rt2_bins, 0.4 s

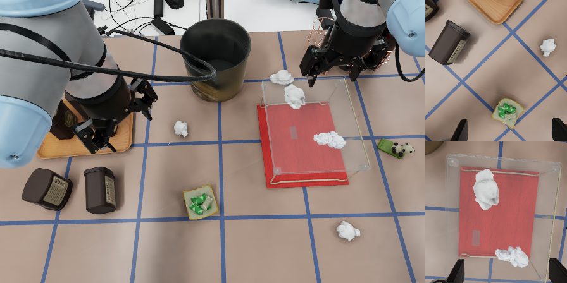R 550 -244 311, -1 -4 -100, 8 -100 4, 88. L 424 173 336, 0 -1 -100, 72 -69 0, 87. Camera 183 1 804, 42 3 -91, -1 -100 -4

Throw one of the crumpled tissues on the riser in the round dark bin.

0 181 147 49 135 126 144 0 128 128 128 128 128 128 0
